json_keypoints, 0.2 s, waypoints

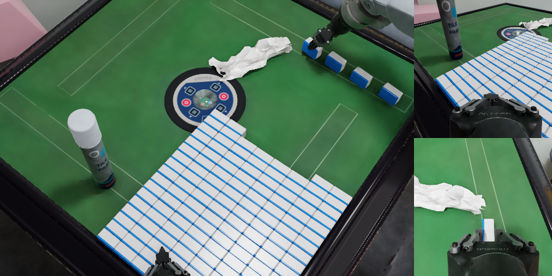R 542 -689 48, 43 -3 -90, -7 -100 0, 22. L 417 -74 41, 67 -46 -59, -57 -82 0, 0. Camera 137 76 987, 36 -36 -86, -70 -72 0
{"right": {"points": [490.7, -685.5, 156.8, 543.2, -668.4, 48.2, 540.3, -710.1, 48.3]}, "left": {"points": [336.9, -18.7, 111.0, 411.0, -82.5, 40.7, 422.4, -66.1, 40.6]}}

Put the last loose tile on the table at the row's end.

{"right": {"points": [490.3, -690.2, 147.0, 542.0, -679.2, 38.2, 539.8, -709.4, 38.3]}, "left": {"points": [336.8, -18.7, 111.0, 410.9, -82.4, 40.7, 422.3, -66.0, 40.6]}}
